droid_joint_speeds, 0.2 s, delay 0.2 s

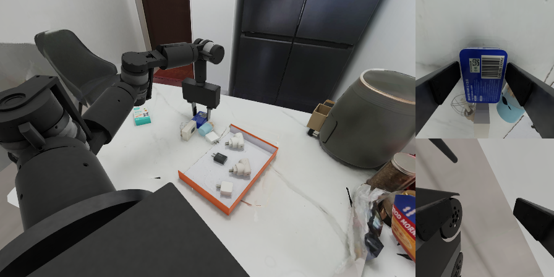R joints 92 -92 73 30 -10 -19 -157, 259 -404 -429, 23 3 -97, 6 -100 -2, 86. L joints -1 49 17 -38 -104 80 -18, 560 619 35, 0 0 -100, 38 -92 0, 63. Torso joints 479. Base. Head 50 46. Camera 123 60 607, 45 53 -72, 76 -65 0

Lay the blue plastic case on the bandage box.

[0.00, 0.00, 0.00, 0.00, 0.00, 0.00, 0.00, 0.00, 0.01, 0.00, 0.00, 0.00, 0.00, -0.01, -0.03, 0.47, 0.000, 0.000, 0.000, 0.00, 0.00, 0.00]
